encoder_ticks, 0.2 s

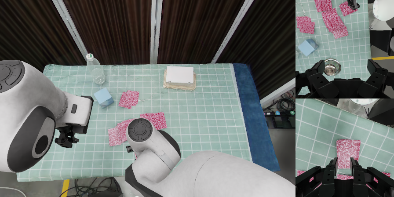R joints 1 10 39 -148 -15 155 162, 326 47 82, 0 0 -100, -44 90 0, 26. L joints 1 -41 0 -153 0 112 44, 334 250 328, 2 0 -100, -100 -2 -2, 85. Camera 214 13 892, 39 5 -92, 12 -99 0
2059,2160,2495,359,1874,3815,3896,26,2056,1576,2045,311,2044,3327,2551,85

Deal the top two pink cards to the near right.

2108,2186,2445,374,1850,3823,3924,26,2056,1576,2045,311,2044,3327,2551,85
